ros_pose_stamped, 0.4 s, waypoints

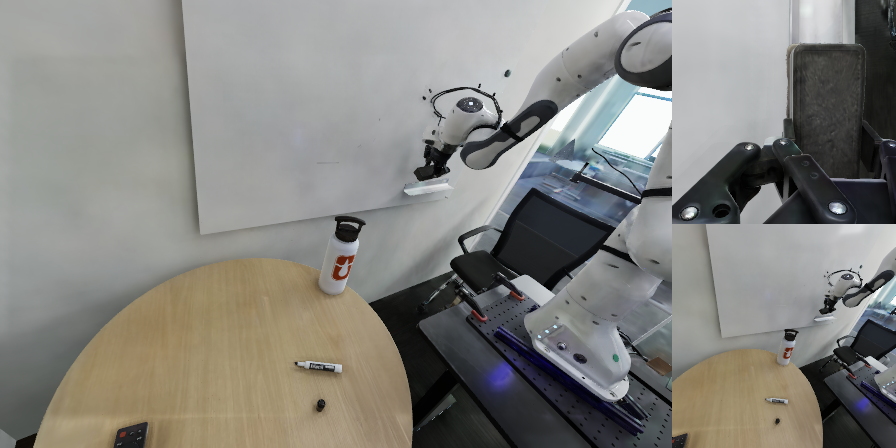R 643 -128 336, 40 -42 -81, -90 -3 -43, 48. Camera -10 800 671, 66 -53 -54, -50 -84 21
pose: {position: {x: 0.6432, y: -0.1285, z: 0.3356}, orientation: {x: -0.649, y: 0.697, z: -0.304, w: 0.004}}
gripper: {position: 0.0485}

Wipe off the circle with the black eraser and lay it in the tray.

pose: {position: {x: 0.6400, y: -0.2618, z: 0.3273}, orientation: {x: -0.656, y: 0.686, z: -0.295, w: 0.108}}
gripper: {position: 0.0083}
